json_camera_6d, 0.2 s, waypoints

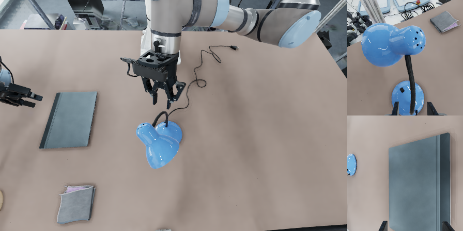R -592 -57 635, 57 31 76, -82 28 50, 87. L -40 -41 495, -10 75 65, -93 -31 22, 49. Camera 704, 5 -42 -91
{"right": {"position": [-0.592, -0.057, 0.635], "rotation": [0.061, 0.910, -0.410, -0.819, 0.280, 0.500], "gripper": 0.087}, "left": {"position": [-0.040, -0.041, 0.495], "rotation": [-0.365, 0.578, -0.730, -0.925, -0.312, 0.215], "gripper": 0.049}}

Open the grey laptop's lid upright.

{"right": {"position": [-0.591, -0.057, 0.636], "rotation": [0.060, 0.909, -0.412, -0.817, 0.282, 0.503], "gripper": 0.088}, "left": {"position": [-0.040, -0.042, 0.488], "rotation": [-0.362, 0.579, -0.731, -0.925, -0.319, 0.206], "gripper": 0.048}}
